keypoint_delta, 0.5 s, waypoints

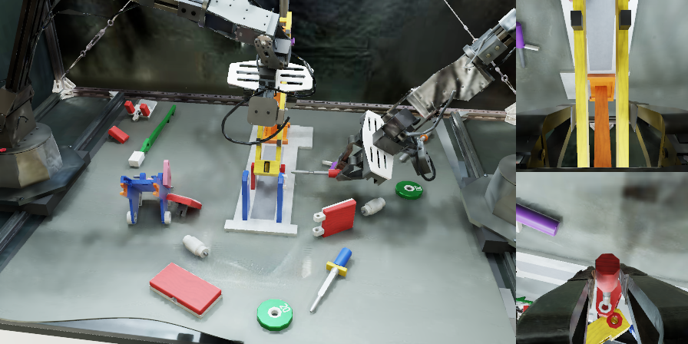R 158 536 790, -47 83 29, -11 27 -96, 15. L 28 438 880, 4 87 50, -99 -2 12, 47. Camera 587, 0 56 83, 100 0 0

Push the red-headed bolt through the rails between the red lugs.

R500500500498504485502496515 L502510512542501496456499507
